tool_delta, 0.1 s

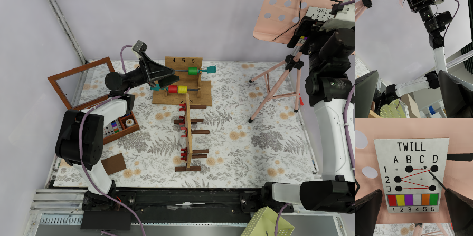R 417 430 550, 25 -4 97, 97 -1 -25, 86. L -12 543 481, 93 -31 22, -19 -88 -43, 86. Camera 896, 1 87 50, 100 -1 0

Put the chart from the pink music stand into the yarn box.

R498500501500500500501 L500500500500500500501
